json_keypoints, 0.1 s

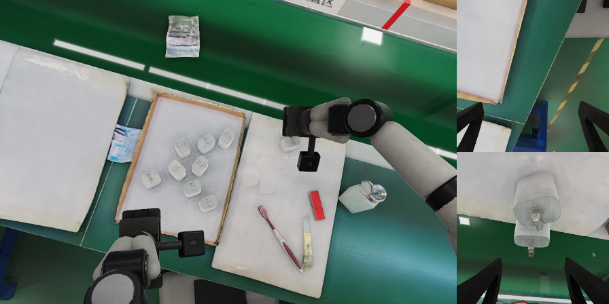R 557 -188 98, 33 -5 -94, 11 99 -1, 59. L 302 179 148, 0 0 -100, -100 1 0, 89. Camera 304 88 796, 26 -13 -96, -10 -99 11
{"right": {"points": [518.2, -182.3, 211.8, 552.9, -227.2, 98.9, 561.7, -148.4, 98.1]}, "left": {"points": [302.0, 178.8, 268.3, 247.1, 179.5, 148.4, 356.1, 177.9, 148.1]}}

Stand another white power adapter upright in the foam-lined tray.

{"right": {"points": [520.4, -182.8, 213.8, 556.0, -228.5, 101.4, 565.2, -149.1, 100.4]}}
